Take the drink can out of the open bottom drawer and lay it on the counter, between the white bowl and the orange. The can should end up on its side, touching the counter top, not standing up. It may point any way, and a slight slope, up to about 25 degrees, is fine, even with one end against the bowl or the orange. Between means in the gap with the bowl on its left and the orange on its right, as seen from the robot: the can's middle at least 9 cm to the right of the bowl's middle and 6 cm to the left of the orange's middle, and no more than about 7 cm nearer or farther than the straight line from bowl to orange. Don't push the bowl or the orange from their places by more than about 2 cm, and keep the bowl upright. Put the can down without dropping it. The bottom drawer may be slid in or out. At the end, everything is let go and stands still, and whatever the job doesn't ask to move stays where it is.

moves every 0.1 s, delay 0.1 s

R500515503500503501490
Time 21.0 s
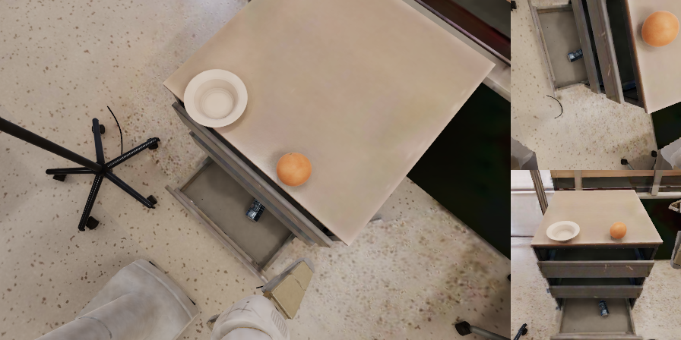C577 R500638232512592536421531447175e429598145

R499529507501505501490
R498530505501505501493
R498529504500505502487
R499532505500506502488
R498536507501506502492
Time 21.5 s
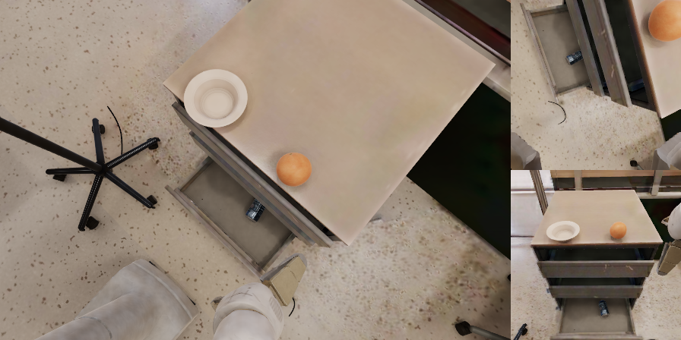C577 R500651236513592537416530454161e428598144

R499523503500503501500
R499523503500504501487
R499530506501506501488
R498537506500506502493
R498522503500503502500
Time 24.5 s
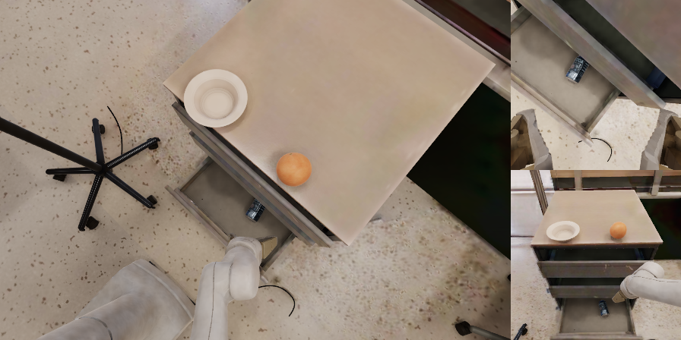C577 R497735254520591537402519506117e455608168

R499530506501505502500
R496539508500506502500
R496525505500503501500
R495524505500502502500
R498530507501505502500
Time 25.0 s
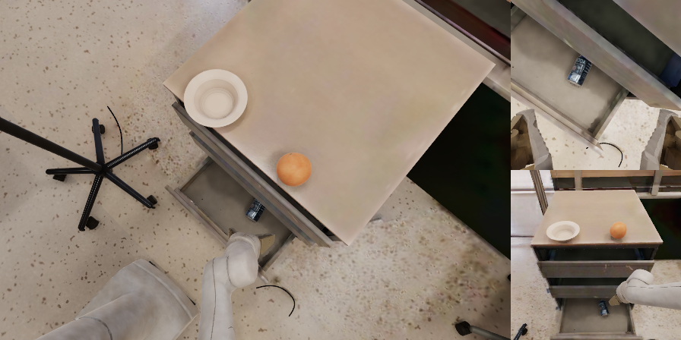C577 R497748257521591536402517514117e462613176

R496538508500506502500
R495524506500503502500
R496524506500503502500
R499530509501505502500
R497538507501506503500
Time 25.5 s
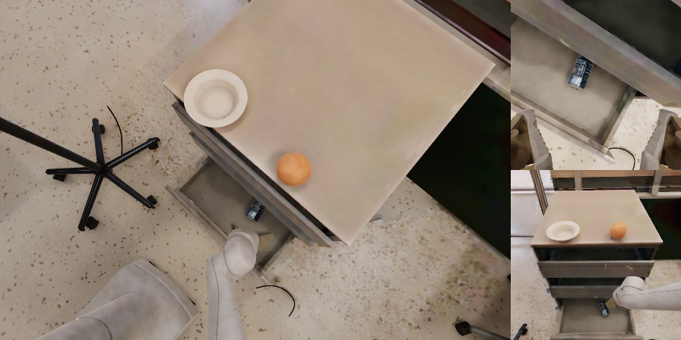C577 R496761261522591536404514523117e470621183

R498524503500504502500
R498524503500504502500
R499529507501505501500
R497538507501506502500
R498524503500504502500e518531493
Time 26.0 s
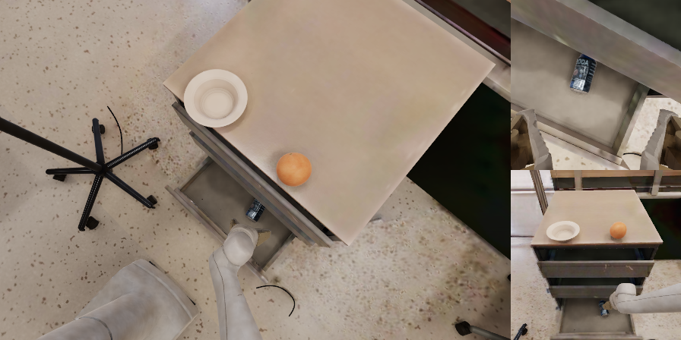C577 R496776264523591535406512531117e479634188

R497524503500504502500e519534489
R500530505502507502500
R497539506501507503500
R497525503500504502500e515535491
R497524504500504502500e515540486
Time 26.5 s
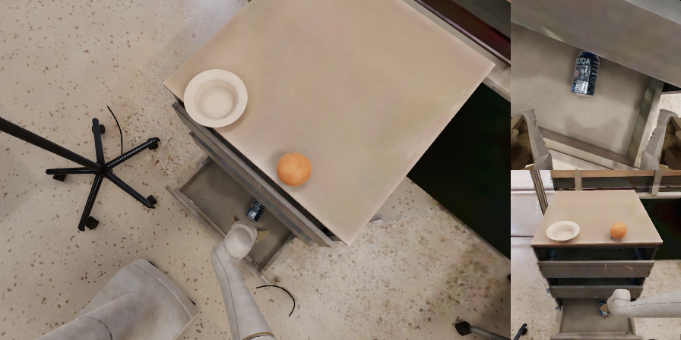C577 R495790267524591534408509539117e488652187

R500530505502507502500
R497538506501507503500
R497524503500504502500e510538490
R497524505500503502500e509543486
R499531505501505502500
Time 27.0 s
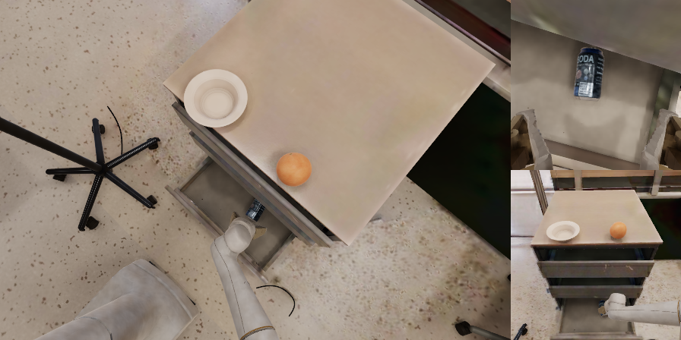C577 R494803271524591533411507546117e494671185

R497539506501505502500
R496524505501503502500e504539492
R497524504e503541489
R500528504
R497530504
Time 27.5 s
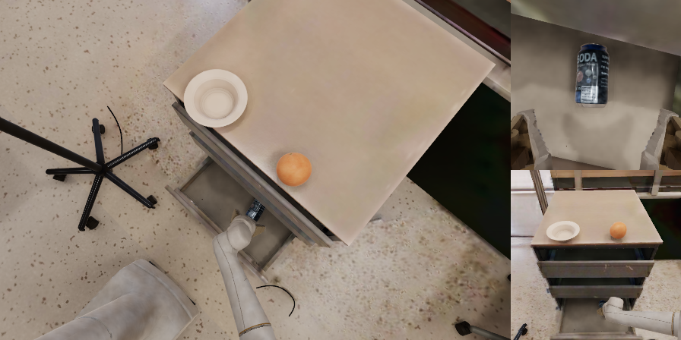C577 R494816273524591534414504550117e496690181

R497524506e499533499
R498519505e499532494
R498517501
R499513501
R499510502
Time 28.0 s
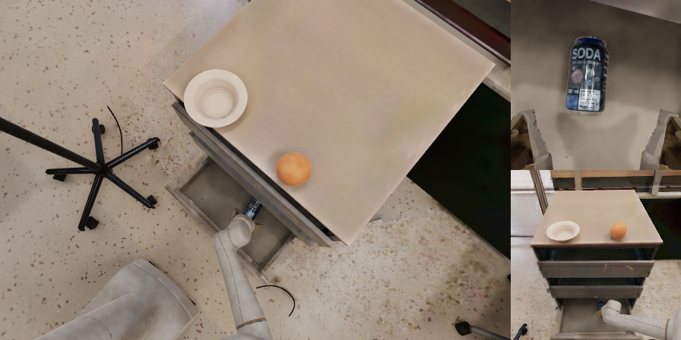C577 R494827275524591534414504551117e496703181

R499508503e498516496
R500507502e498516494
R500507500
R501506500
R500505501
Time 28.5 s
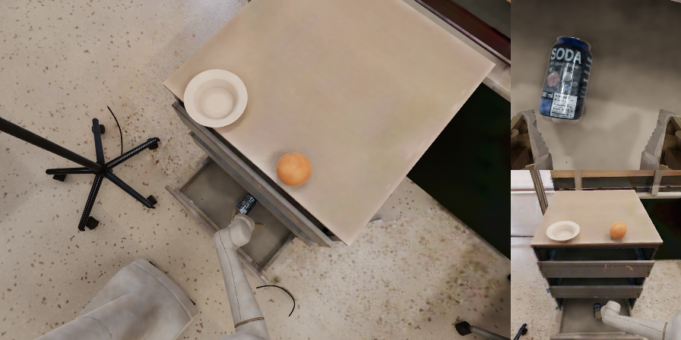C577 R493830276524591534414504551117e496708181

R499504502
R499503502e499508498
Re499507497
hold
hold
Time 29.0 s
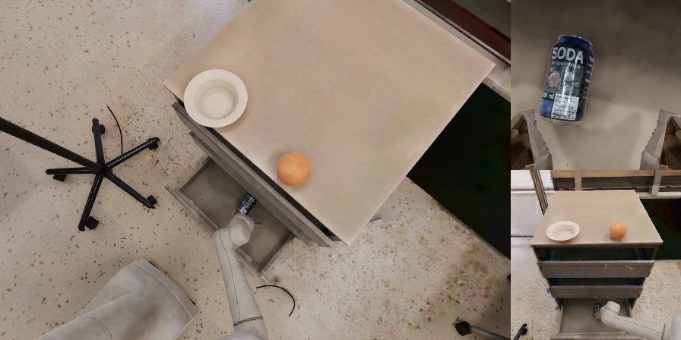C577 R493832277524591534414504550117e495711181

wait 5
R500507507499501500500
R500514514499503501500
R496518519500503502500
R496519519500503502500
R496519519500503502500
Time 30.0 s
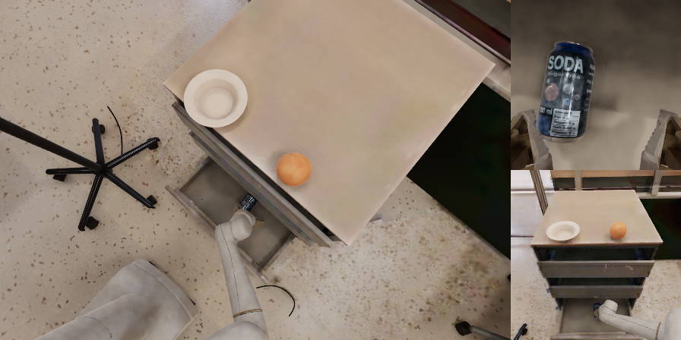C577 R494837281524592532416503554117e495715186

R495519520500503502500e494521518
R495518518500503503500e493521516
R495517516500502503500
R496512513500501501500
R495509511500501501500
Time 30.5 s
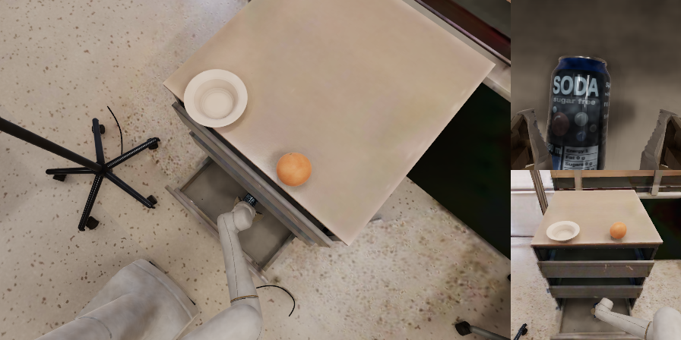C577 R494845289523592530419501559117e492724194

R497508509
R497507509500501501500
R496506508
R496505506500501501500e496509503
R497504505e497509502
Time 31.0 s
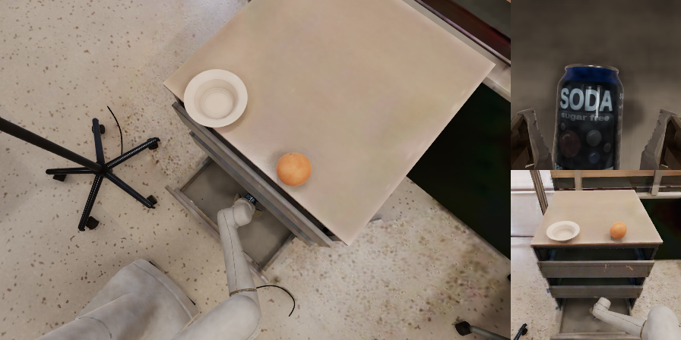C577 R493848293523593530420500560117e491726198

R498505504
R499505504500501501500
R497504506
R497502505500500501460
R497500503500500500460
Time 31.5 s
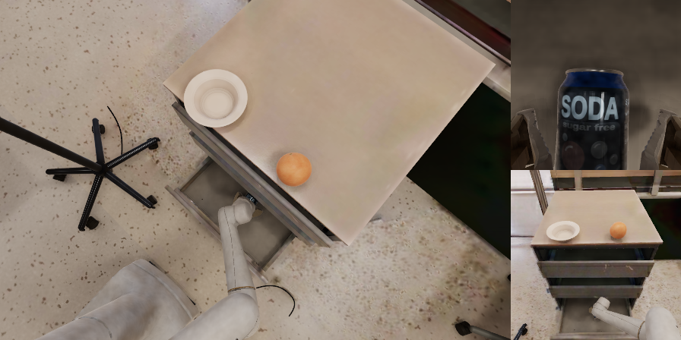C577 R494850295522593529421500562111e490729199

R498500502500500500460
R497500502500499500460
R496500502500499501460
R498500501500500500460
R499500501500500500460
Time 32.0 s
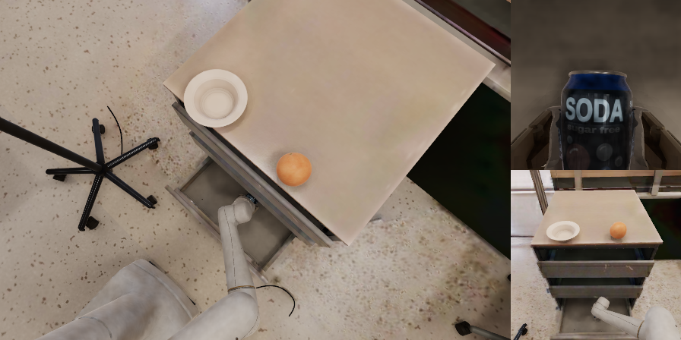C577 R493850295522593529421500562066e490729199

R499500501500500500460
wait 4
R494492493
R488483487
R487469481
R487458479
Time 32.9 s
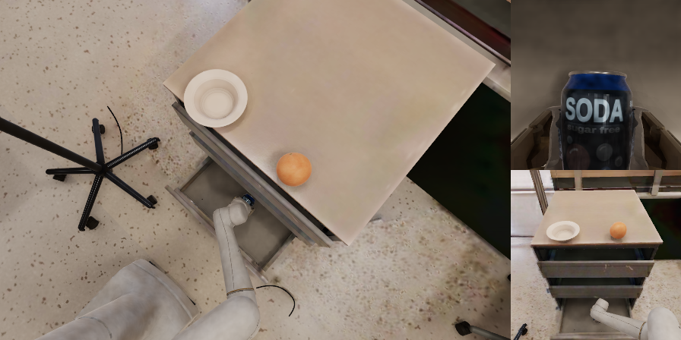C577 R488847291521593528421499561066e491727196

R488450480e505483461
R490445482e503483461
R492442485501500499490
R495441489501499498490
R499438495501498498490
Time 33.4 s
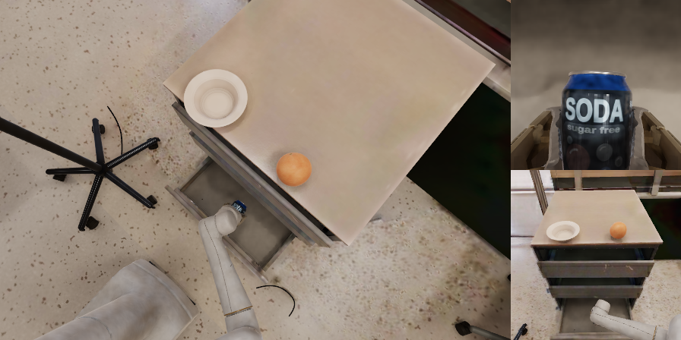C577 R479823282522594528420500561066e493717181

R502437497500499498490e501474482
R505436499500499497490e499475484
R503438501501499498490
R505437501500499497490
R505437502500499497490
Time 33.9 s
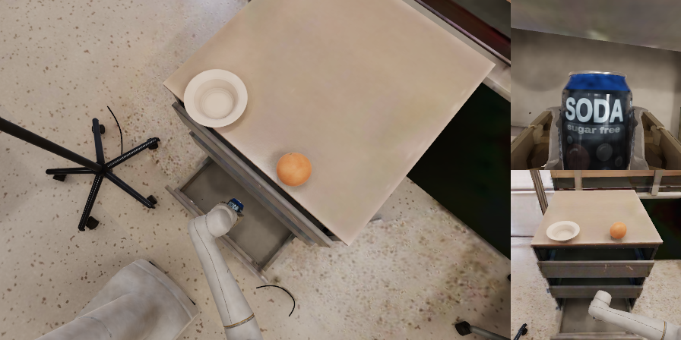C577 R478793280523593527419503558066e494703175

R505437502500498497490
R504437502500498498490
R505437501501499498490
R505437501501499497490e492446495
R504437501500499497490e490440497
